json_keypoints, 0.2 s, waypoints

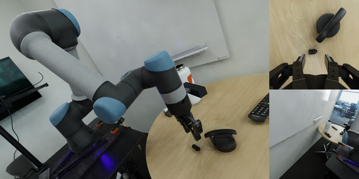R 524 238 93, -1 0 -100, 88 -48 -1, 43. Camera 771 -50 455, -79 54 -31, 61 63 -48
{"arm": {"points": [524.8, 237.4, 212.9, 496.3, 252.8, 93.1, 552.0, 222.7, 92.7]}}

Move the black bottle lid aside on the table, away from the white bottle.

{"arm": {"points": [558.7, 259.3, 219.2, 536.5, 282.7, 99.4, 579.9, 236.8, 99.0]}}
